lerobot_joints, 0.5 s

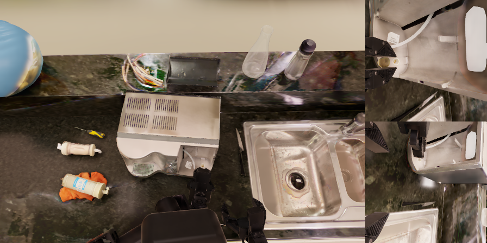R joints 58 -11 -3 -143 -8 23 2, 268 -223 131, 80 13 -58, 14 -99 -1, 103. L joints -12 10 -61 -102 45 28 62, 392 -101 86, 76 -14 -64, -18 -98 0, 19. Camera 37 -3 1291, 44 -2 -90, -2 -100 1
{"right_j1.pos": 58.3, "right_j2.pos": -11.3, "right_j3.pos": -3.0, "right_j4.pos": -142.5, "right_j5.pos": -7.8, "right_j6.pos": 22.9, "right_j7.pos": 2.4, "right_grip.pos": 100, "left_j1.pos": -12.4, "left_j2.pos": 10.1, "left_j3.pos": -61.0, "left_j4.pos": -101.8, "left_j5.pos": 44.9, "left_j6.pos": 27.7, "left_j7.pos": 62.4, "left_grip.pos": 19}

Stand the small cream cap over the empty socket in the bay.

{"right_j1.pos": 58.3, "right_j2.pos": -11.3, "right_j3.pos": -3.0, "right_j4.pos": -142.5, "right_j5.pos": -7.8, "right_j6.pos": 22.9, "right_j7.pos": 2.4, "right_grip.pos": 100, "left_j1.pos": -16.0, "left_j2.pos": 7.7, "left_j3.pos": -59.6, "left_j4.pos": -94.9, "left_j5.pos": 45.2, "left_j6.pos": 27.1, "left_j7.pos": 58.8, "left_grip.pos": 7}
